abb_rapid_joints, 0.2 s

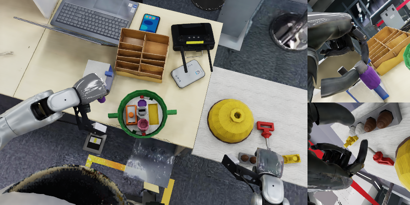R joints 15 -29 -5 -100 70 16 5, 303 -438 71, 1 -21 -98, 100 4 0, 35, tips 68 126 82, 21 161 114, 8 114 53, -11 115 52, -33 111 53. L joints -30 35 -51 -105 -73 -25 -3, 377 178 153, 33 6 -94, -52 84 -13, 16, tips 43 -115 88, 16 -135 113, -6 -101 57, -21 -103 55, -45 -99 55. Camera 157 -85 1002, 28 7 -96, 26 -97 0
T_ROB_R: MoveAbsJ [14.5,-28.6,-4.9,-100.3,70.4,15.7,5.0], vmax, fine, tool0;
T_ROB_R: g_MoveTo 35.0;
T_ROB_R: Set_thumb [67.7,126.2,81.9];
T_ROB_R: Set_index [20.5,161.3,113.5];
T_ROB_R: Set_middle [8.1,113.6,53.4];
T_ROB_R: Set_ring [-11.3,114.6,52.1];
T_ROB_R: Set_little [-33.5,110.8,52.5];
T_ROB_L: MoveAbsJ [-30.2,35.3,-50.7,-104.6,-73.2,-25.0,-3.2], vmax, fine, tool0;
T_ROB_L: g_MoveTo 16.4;
T_ROB_L: Set_thumb [43.3,-115.4,88.4];
T_ROB_L: Set_index [15.7,-134.8,112.9];
T_ROB_L: Set_middle [-6.0,-100.7,57.4];
T_ROB_L: Set_ring [-21.1,-103.2,55.5];
T_ROB_L: Set_little [-44.7,-99.3,55.4];

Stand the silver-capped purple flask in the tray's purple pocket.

T_ROB_R: MoveAbsJ [14.6,-30.3,-3.4,-100.3,68.6,15.0,6.6], vmax, fine, tool0;
T_ROB_R: g_MoveTo 39.6;
T_ROB_R: Set_thumb [67.6,126.4,81.6];
T_ROB_R: Set_index [20.6,160.8,113.5];
T_ROB_L: MoveAbsJ [-38.1,26.9,-56.1,-95.7,-75.3,-21.9,-9.2], vmax, fine, tool0;
T_ROB_L: g_MoveTo 0.0;
T_ROB_L: Set_index [15.7,-134.7,112.9];
